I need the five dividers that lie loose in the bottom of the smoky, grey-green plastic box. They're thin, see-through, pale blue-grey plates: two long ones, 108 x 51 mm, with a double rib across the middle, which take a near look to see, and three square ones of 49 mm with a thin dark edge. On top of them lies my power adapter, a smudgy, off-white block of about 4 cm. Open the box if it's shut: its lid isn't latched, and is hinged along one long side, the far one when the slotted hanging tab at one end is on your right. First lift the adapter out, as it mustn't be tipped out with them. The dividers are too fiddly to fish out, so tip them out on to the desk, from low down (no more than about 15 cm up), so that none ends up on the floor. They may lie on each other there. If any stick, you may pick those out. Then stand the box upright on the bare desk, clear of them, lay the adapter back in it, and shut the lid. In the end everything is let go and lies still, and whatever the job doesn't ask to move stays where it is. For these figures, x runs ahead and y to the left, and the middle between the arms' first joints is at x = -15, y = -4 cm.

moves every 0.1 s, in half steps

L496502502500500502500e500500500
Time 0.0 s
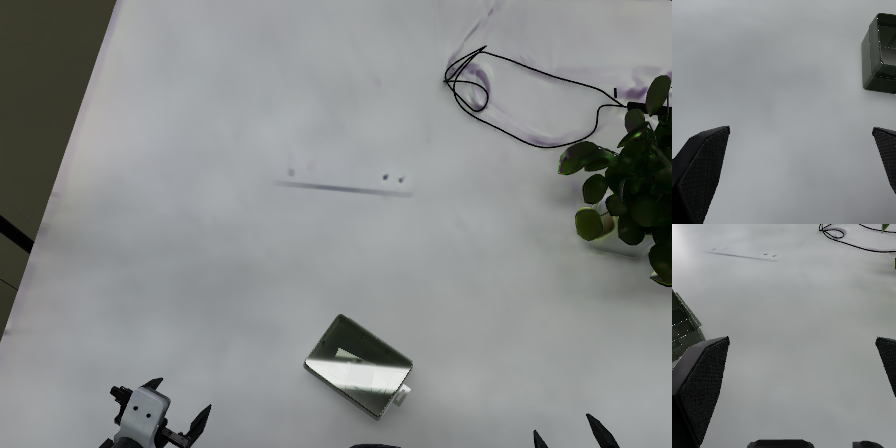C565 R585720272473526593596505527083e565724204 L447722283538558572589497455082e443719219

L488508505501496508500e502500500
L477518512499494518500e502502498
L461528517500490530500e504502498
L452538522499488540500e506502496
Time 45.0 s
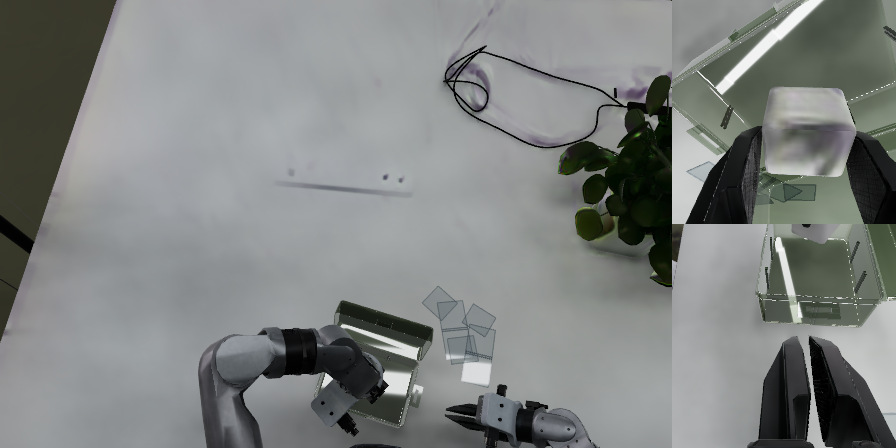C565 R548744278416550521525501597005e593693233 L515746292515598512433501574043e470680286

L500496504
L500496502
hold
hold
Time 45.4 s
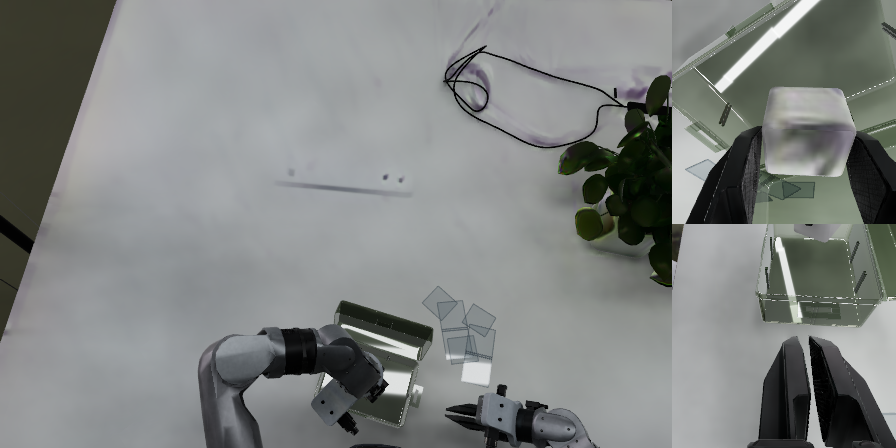C565 R548744278416550521525501597005e593693233 L515745292515598513432500574043e470680285

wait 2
L502512500
L502524500
L504534500
L502528500
L500528502
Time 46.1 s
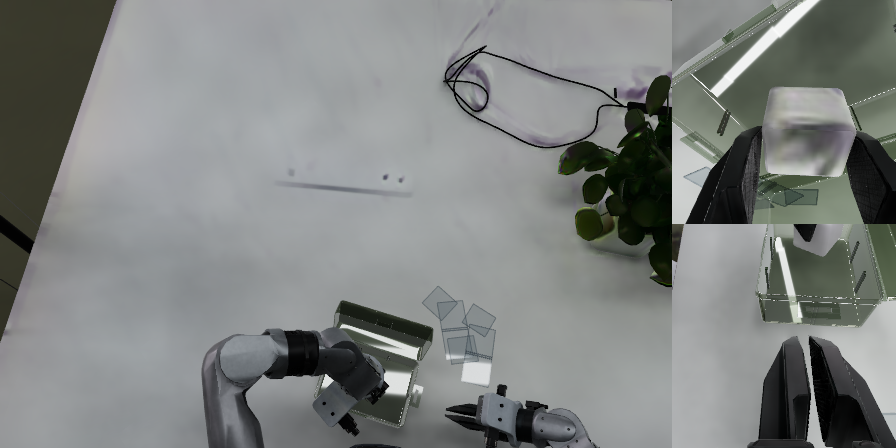C565 R548744278416550521525501597005e593693233 L516749292515598513433500574043e471683286

L500532502
L500540498
L500530500
L498528500
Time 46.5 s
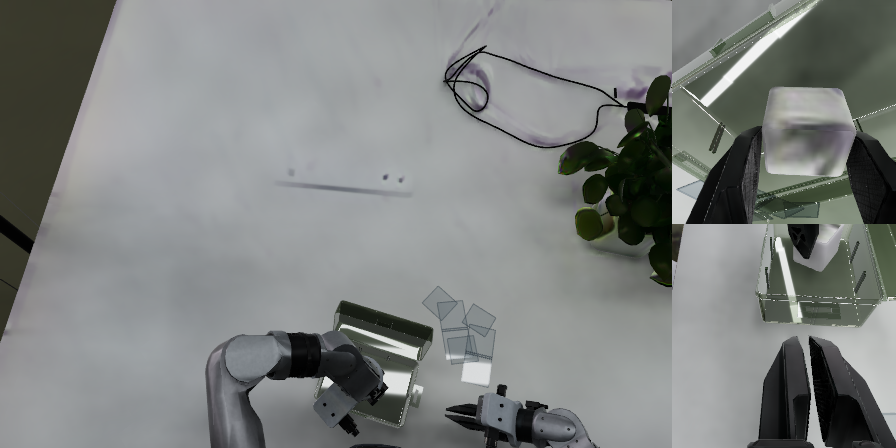C565 R548744278416550521525501597005e593693233 L516754292515598513433500574043e471686286

L500532500
L500540498
L500530498
L498526498
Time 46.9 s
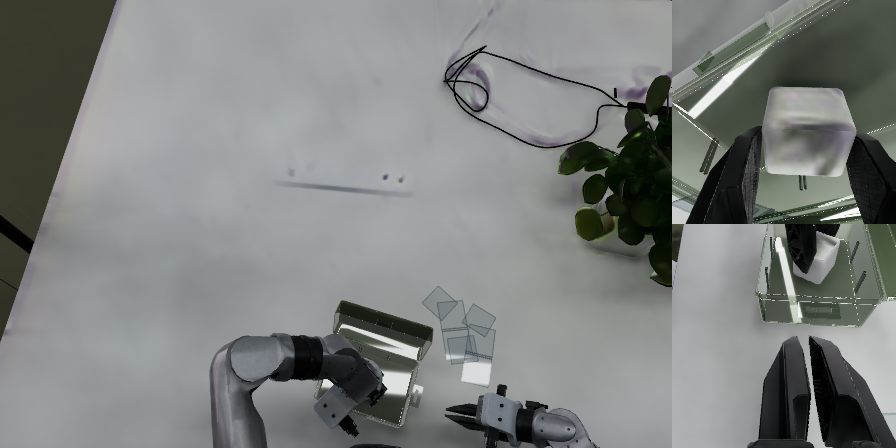C565 R548744278416550521525501597005e593693233 L516758292515598514433500574043e472689287

L498526498
L498522496
L498514498
L498510496498498502514
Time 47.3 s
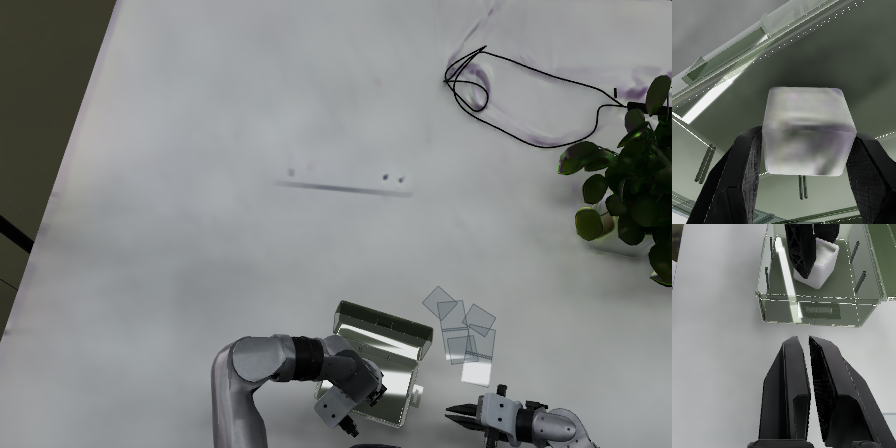C565 R548744278416550521525501597005e593693233 L516760293516598514433501574044e472690287

L498510496498498502514
L498508494498500502511
L498508494
L498506496
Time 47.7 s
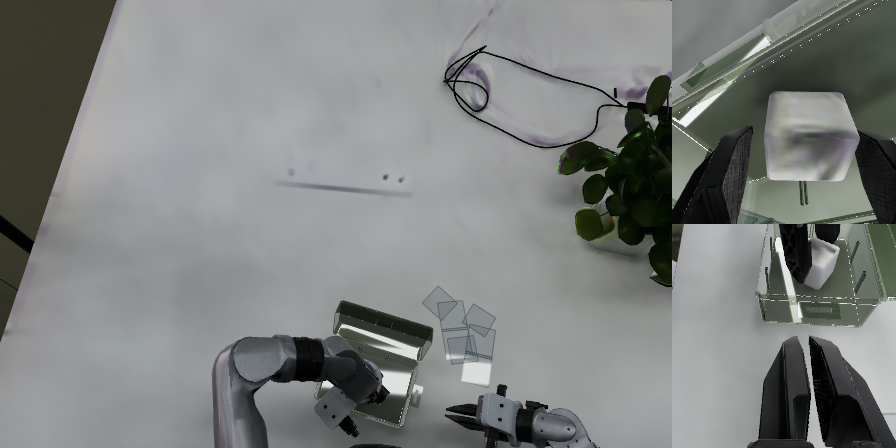C565 R548744278416550521525501597005e593693233 L516761292515598513432501574055e473691287

L498504496
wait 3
L500488500
L498476498
L498466498
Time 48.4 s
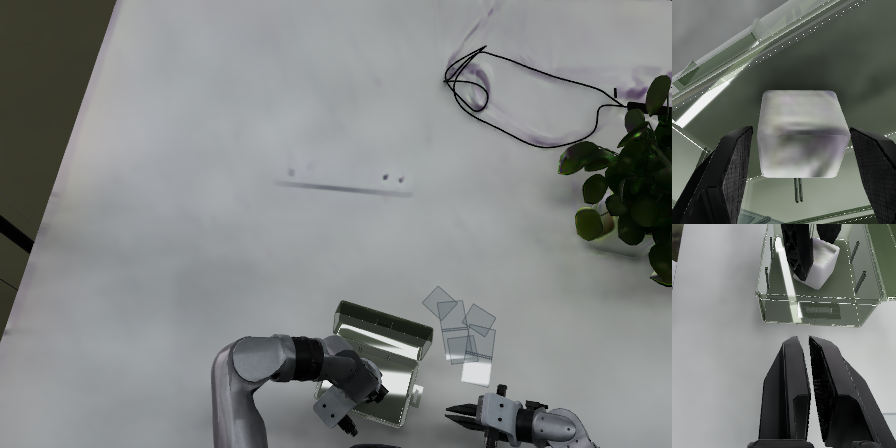C565 R548744278416550521525501597005e593693233 L515760293514598514432499574055e472690287

L500460494
L500460494
L500460494
L499462492
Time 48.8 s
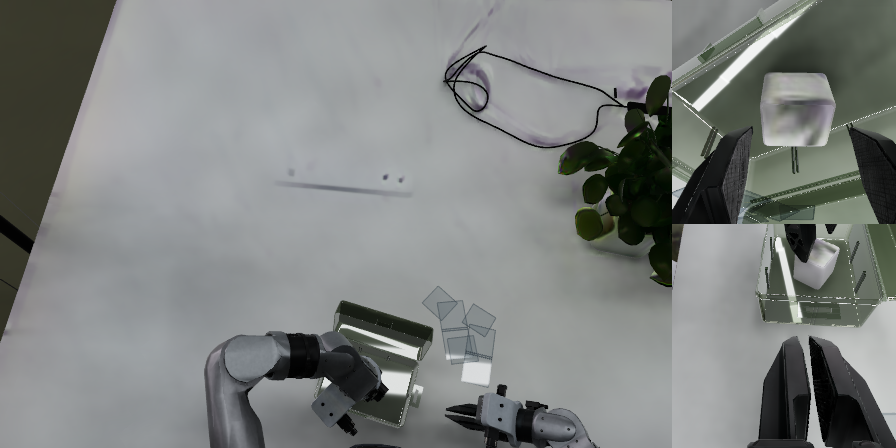C565 R548744278416550521525501597005e593693233 L515754293514598515432499573055e471686286

L501462492
L499462492496496498500
L501462492496494496500
L499462490494492495500
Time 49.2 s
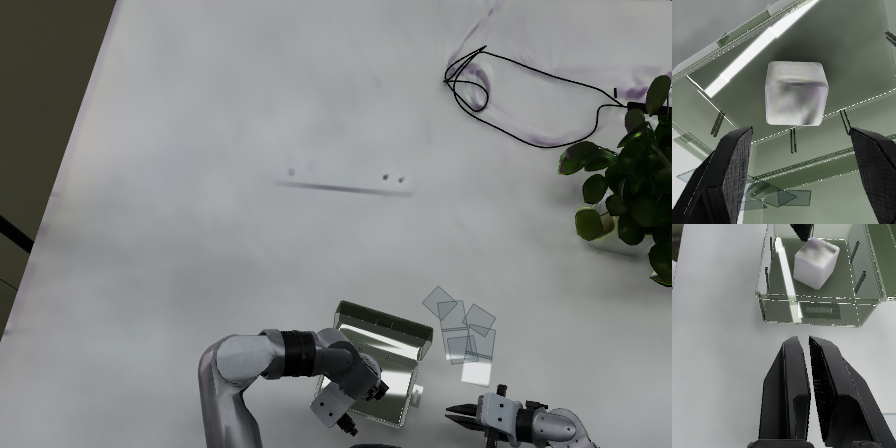C565 R548744278416550521525501597005e593693233 L514748292515598514430500572055e469682286

L501462490494494495500
L501460490494494495500
L501468492494496497500
L501474488487484491500
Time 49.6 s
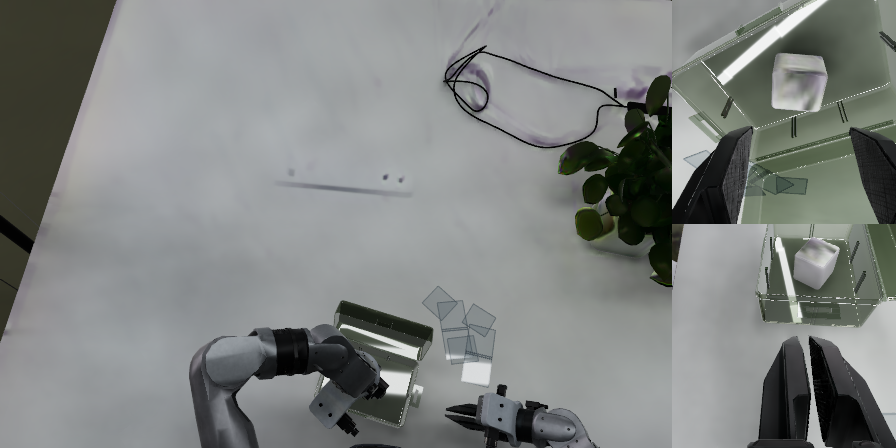C565 R548744278416550521525501597005e593693233 L514743291517598511428504569055e467679285

L503478484481474486500
L505476484476464482500
L506476479472464480500
L506476479472464480500
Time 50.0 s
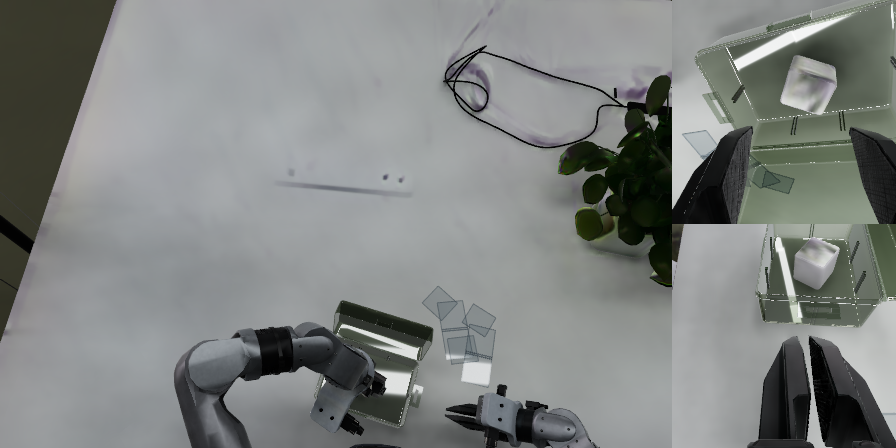C565 R548744278416550521525501597005e593693233 L513740289524597504417518552055e462679283

L506476481472464478500
L508476479472464478500
L508476479472464478500
L508476479472464478500
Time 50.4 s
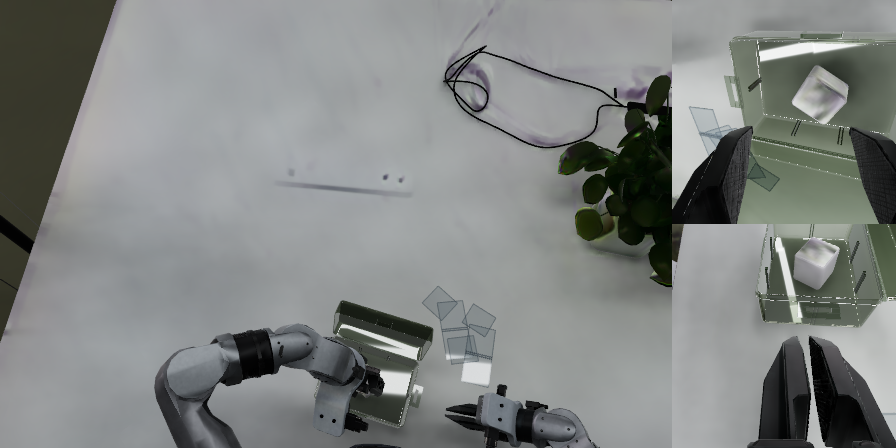C565 R548744278416550521525501597005e593693233 L513737287533594497411532533055e457679281

L508474481472462478500
L508476481472462478500
L508478481472464478500
L508482479472464478500
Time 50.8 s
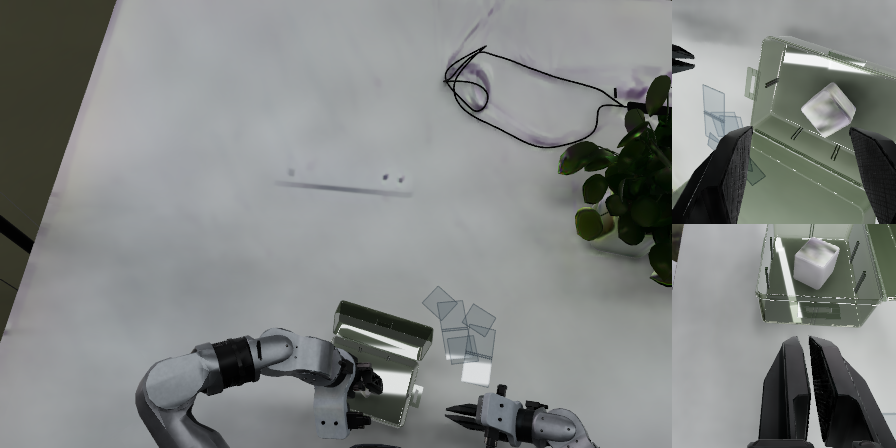C565 R548744278416550521525501597005e593693233 L513734285545589491411545506055e451680278

L508484481472464480500
L508490481472464480500
L507496483472464478500
L505500484472462478500
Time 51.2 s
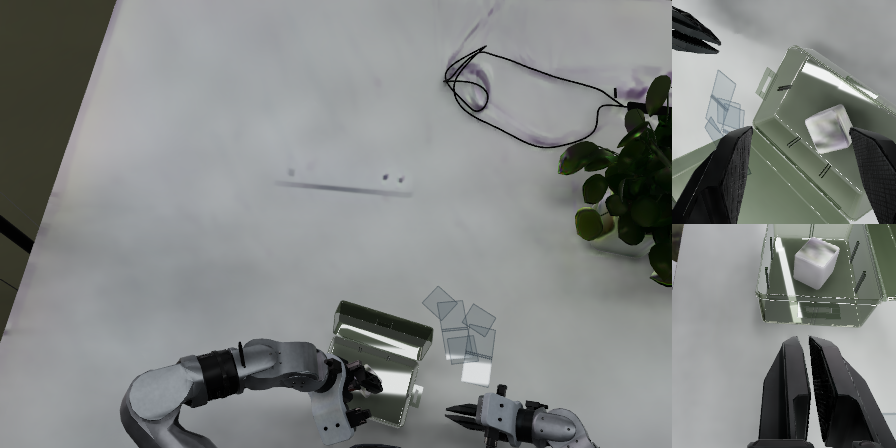C565 R548744278416550521525501597005e593693233 L514733282558581490420555477055e446681274

L505502484472462480500
L506500481472464480500
L505502482472464480500
L503502482472464480500
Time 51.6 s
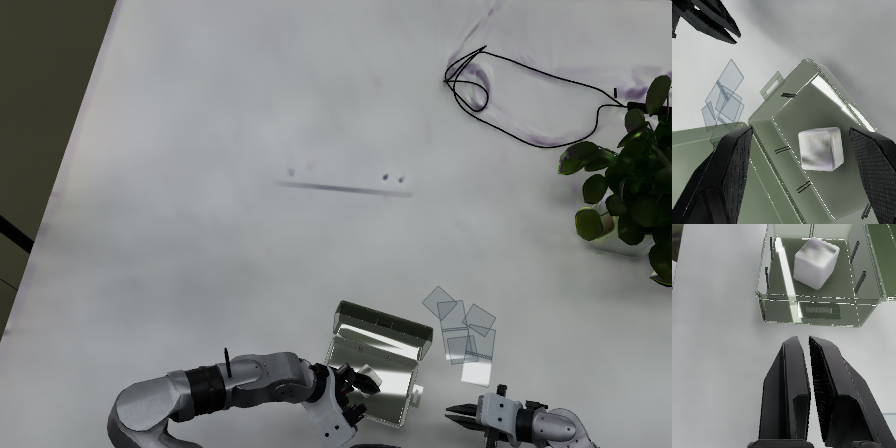C565 R548744278416550521525501597005e593693233 L514734280569572492434558452055e442683270

L503502484472464480500
L505502484472464480500
L505502484472462480500
L503506482472462480500
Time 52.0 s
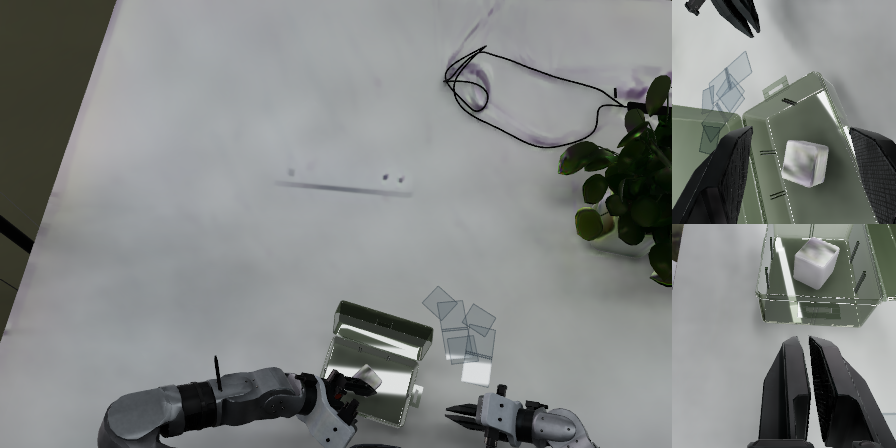C565 R548744278416550521525501597005e593693233 L515735278577563499453556431055e439685266

L501508482472464482500
L501514482472464482500
L503516482472464480500
L503522482472464480500
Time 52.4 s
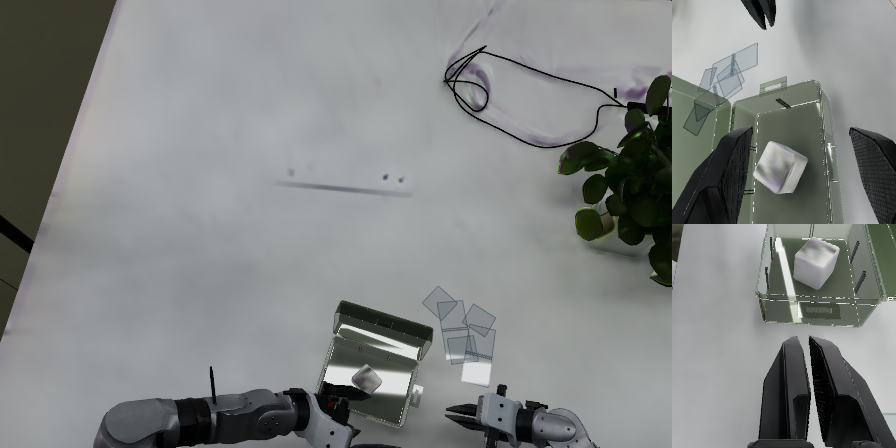C565 R548744278416550521525501597005e593693233 L515738276583555508476548416055e437688264

L501524482472464480500
L502524480472464480500
L502524480472464480500
L503516488481476486500
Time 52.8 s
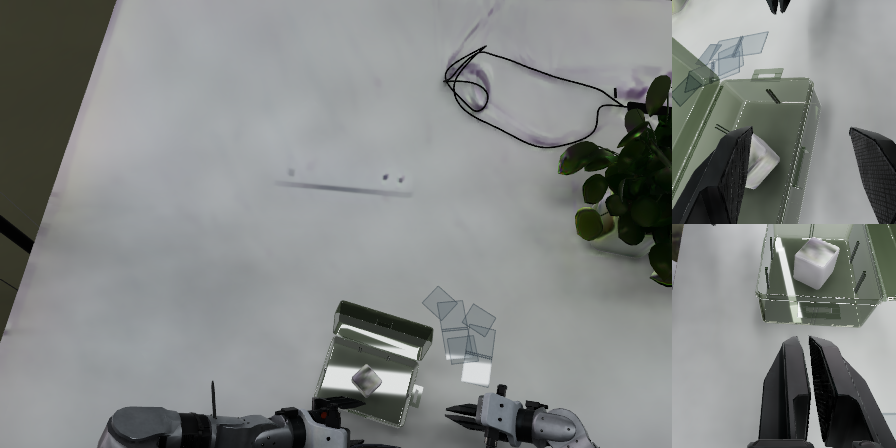C565 R548744278416550521525501597005e593693233 L515743273586548518499537407055e437694263

L501516488481476486500
L501520488479472484500
L501516486481478488500
L501516488481476488500
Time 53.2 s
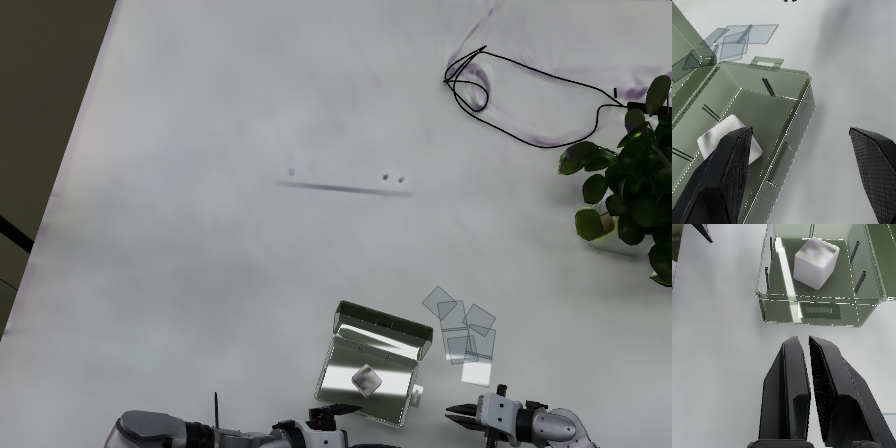C565 R548744278416550521525501597005e593693233 L515746272586544525513528405055e437698263

L499518486479472486500
L501518484479478486500
L499514488481478488500
L499514488481478488500
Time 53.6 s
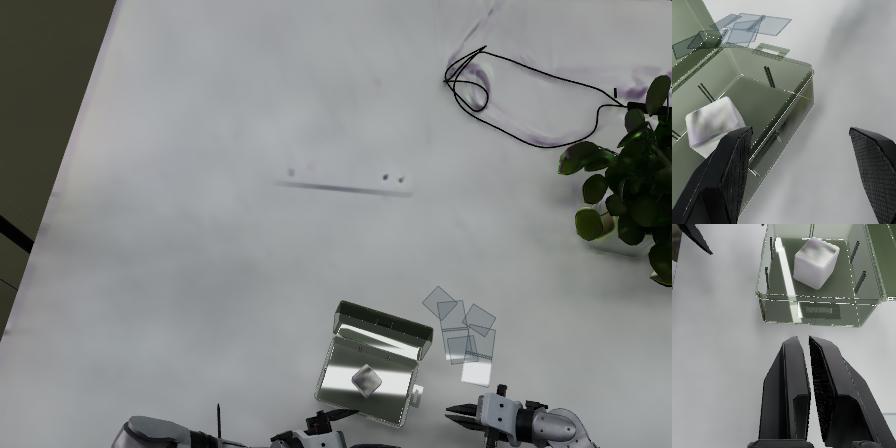C565 R548744278416550521525501597005e593693233 L515749271585541533529517406055e438704262

L501518484479476486500
L499518488483480487500
L499516490485482489500
L499514492487486491500
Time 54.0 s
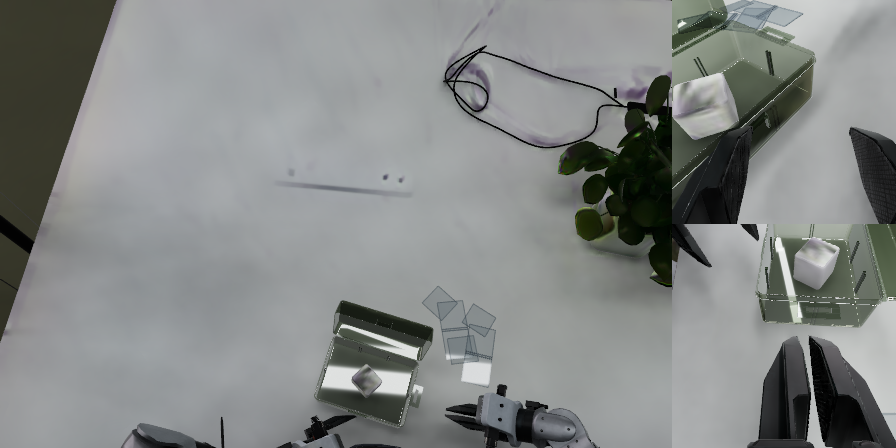C565 R548744278416550521525501597005e593693233 L515753270583538540540508409055e439709260

L501512492487488493500
L502510494489488493500
L501508492490492495500
L502506494492494495500
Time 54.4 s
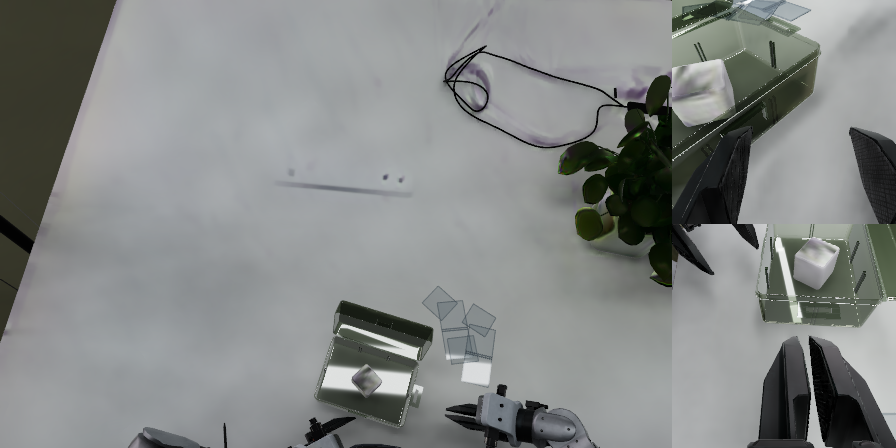C565 R548744278416550521525501597005e593693233 L515755270582538543545504411055e440711259

L500506496494498497500
L502506494494498497500
L502506494494500498500
L503506492494500497500
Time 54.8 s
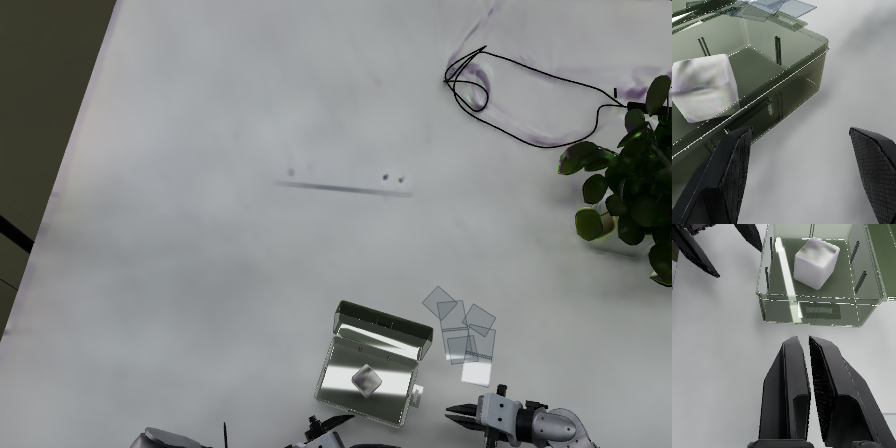C565 R548744278416550521525501597005e593693233 L515756271581538544546504411055e440712259

L503506494494500498500
L503506494496498496500
L503506494494498497500
L502506494
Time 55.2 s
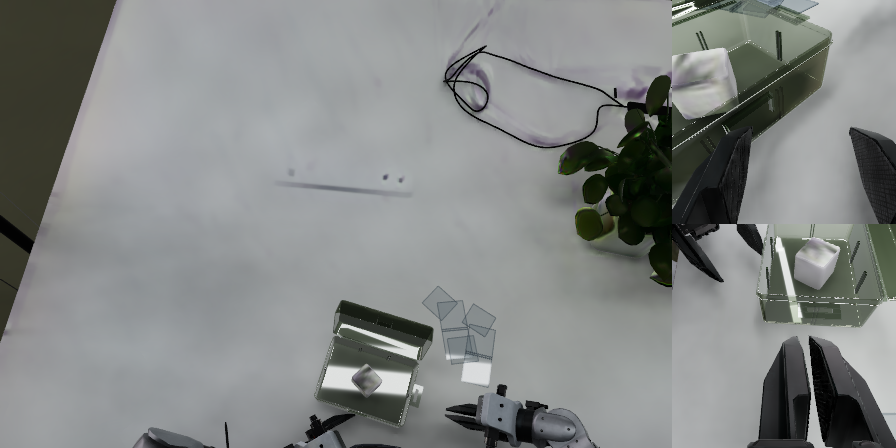C565 R548744278416550521525501597005e593693233 L515758272581538544547503412055e441713259

L502506494
L502506494
L503506494
L503504494
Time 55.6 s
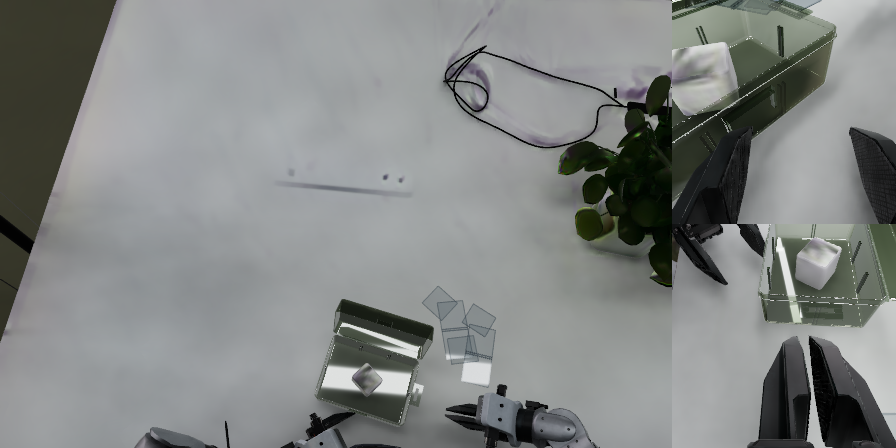C565 R548744278416550521525501597005e593693233 L515759272581538544547503412055e441714259

L501502492
L501500490
L501498490
L501498490
L501498488
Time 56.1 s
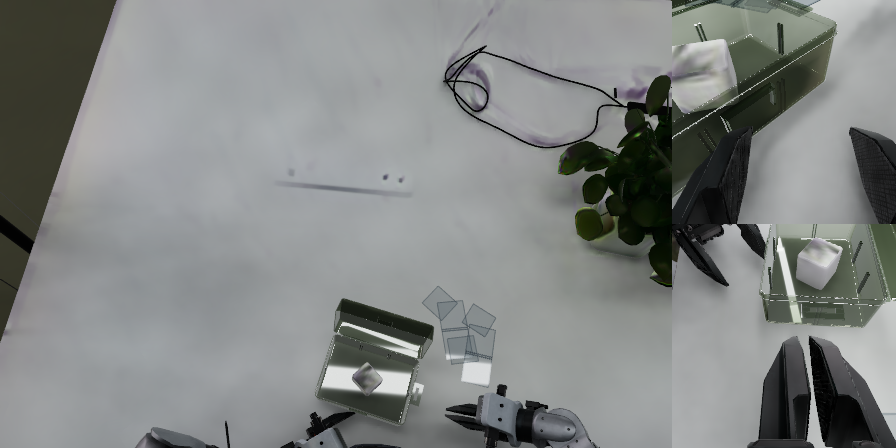C565 R548744278416550521525501597005e593693233 L515759272581538544547503412055e442714259

L501498490
L501498492
L502500494
hold
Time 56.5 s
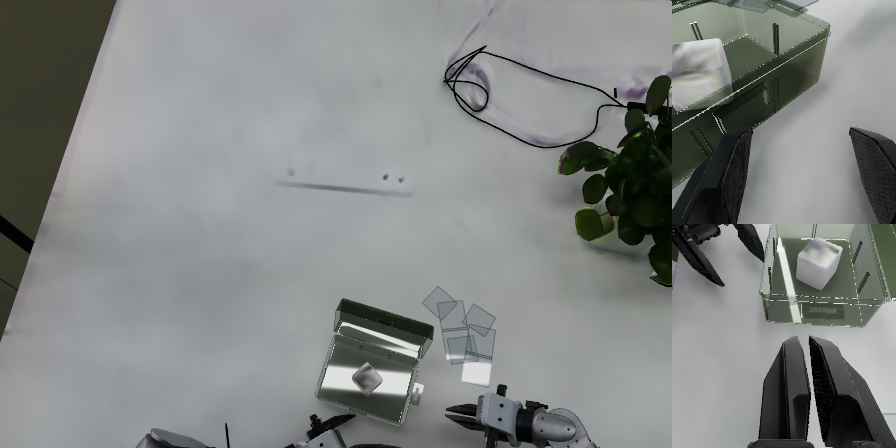C565 R548744278416550521525501597005e593693234 L516759271582538544547501412055e442714259

hold
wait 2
R484464525500500496500
R468428553497500492500
R456402570495502492500
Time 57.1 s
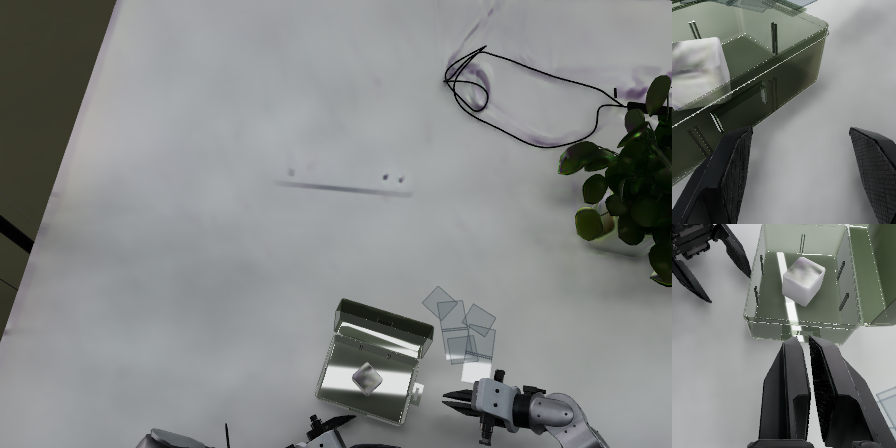C565 R545736285418553521524498597005e593690236 L516759271582538543547500412055e442715259

R451402568493502493500
R453404564491502491500
R453404566489504491500
R455406566489504491500
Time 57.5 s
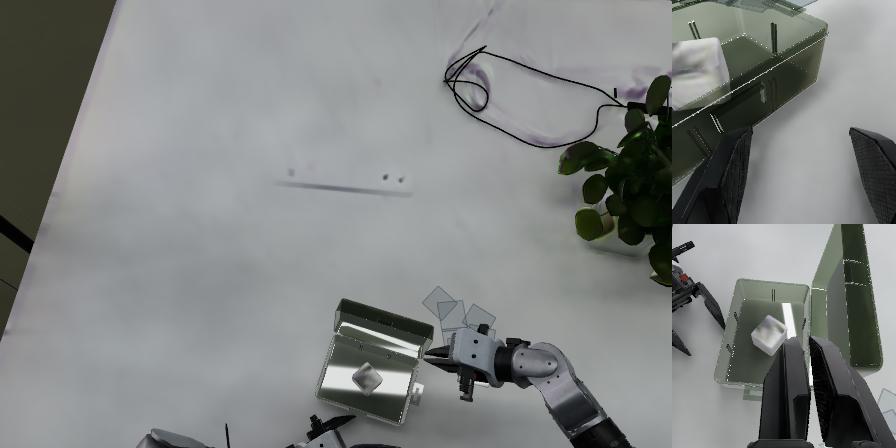C565 R535717297420557520522497597005e590687247 L516759271582538543547500412055e442715259

R460410570489506489500
R465422583489508485500
R466438593486510479500
R478478596486512473500
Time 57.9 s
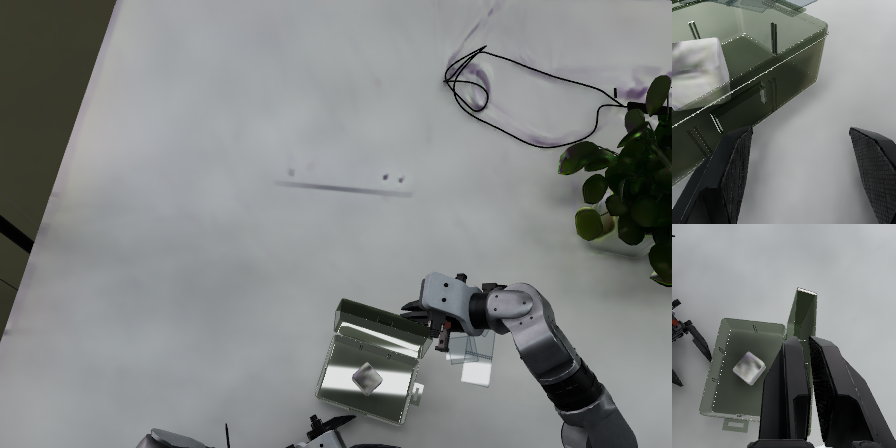C565 R525702310425564516521499598005e580683265 L516759271582538543547500412055e442715259

R488512593488512471500
R499530580490510473500
R508548553496508476500
R519566531498506480500
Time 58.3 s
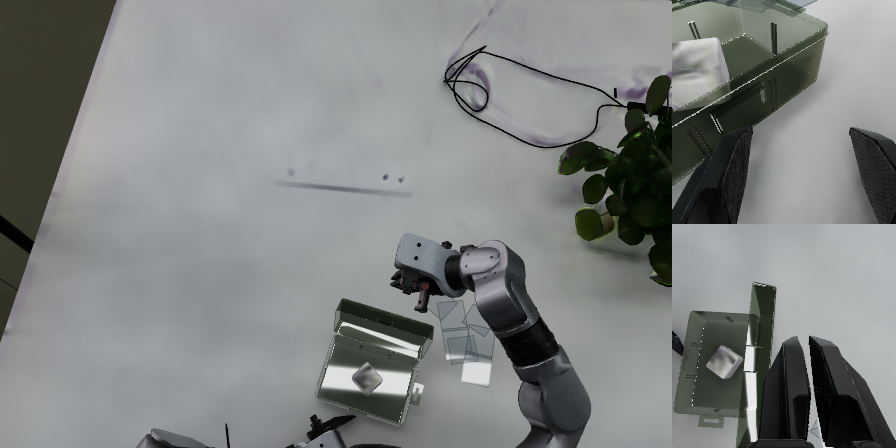C565 R523706321434574515525503597005e568680274 L516759271582538543547500412055e442715259

R517574515501502484500
R507554511501500490500
R505542510503500492500
R503536510503500492500
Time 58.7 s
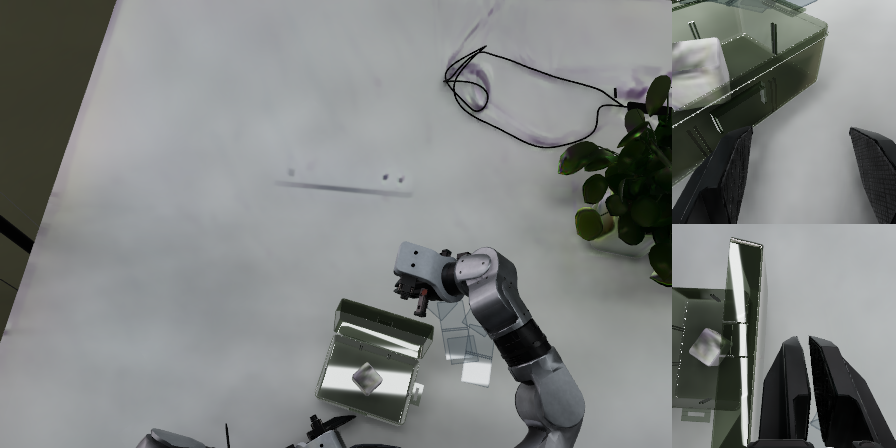C565 R526719322440579514527503596005e569685275 L516759271582538543547500412055e442715259

R503536508503500492500
R501530508503498494500e492522505
R503522508503498494500e494520504
R499512508
